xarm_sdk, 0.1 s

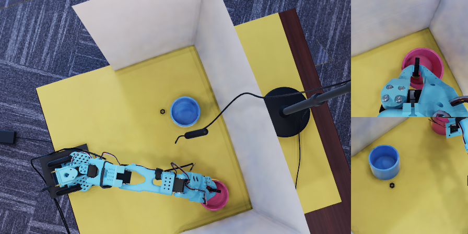R 313 -143 81, 51 -26 -82, -40 -92 4, 8. Camera 247 -32 1494, 2 6 -100, 95 -30 0
arm.set_servo_cartesian([312.8, -143.0, 81.2, 176.9, -35.0, -21.8])
arm.set_gripper_position(56)

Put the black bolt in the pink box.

arm.set_servo_cartesian([315.8, -163.9, 71.1, 173.6, -39.3, -19.2])
arm.set_gripper_position(0)
